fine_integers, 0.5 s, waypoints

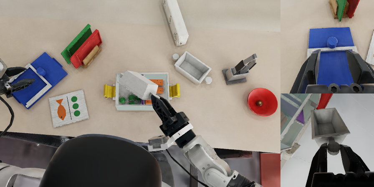R 241 -39 128, 72 69 -2, -38 42 83, 20. L 272 345 53, 64 -50 -59, -61 -79 0, 41. Camera 76 -27 682, 30 5 -95, 17 -99 0
24118,-3908,12844,1851,17557,13226,2049,27225,34490,5282,24239,-8261,12344,4134

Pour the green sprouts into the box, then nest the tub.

26412,-4585,13345,4701,19482,14533,0,27238,34516,5299,24257,-8241,12355,4166
